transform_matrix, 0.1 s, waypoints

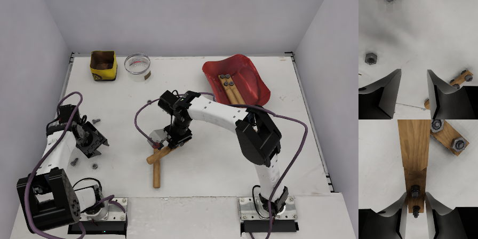R 244 13 70, -23 27 -94, 79 62 -1, 26. L 217 315 76, 33 -7 -94, 67 -69 28, 42. Camera -164 18 978, 49 0 -87, -1 -100 0
right matrix: -0.577 0.785 -0.225 0.244 0.736 0.619 0.274 0.013 0.354 -0.008 -0.935 0.070; gripper: 0.026
left matrix: 0.671 0.666 0.325 0.217 0.720 -0.690 -0.071 0.315 0.177 0.282 -0.943 0.076; gripper: 0.042

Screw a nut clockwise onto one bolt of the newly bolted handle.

right matrix: -0.755 0.624 -0.203 0.232 0.597 0.781 0.182 0.003 0.272 0.016 -0.962 0.077; gripper: 0.000
left matrix: 0.595 0.796 0.109 0.168 0.802 -0.597 -0.021 0.345 0.048 0.100 -0.994 0.053; gripper: 0.043
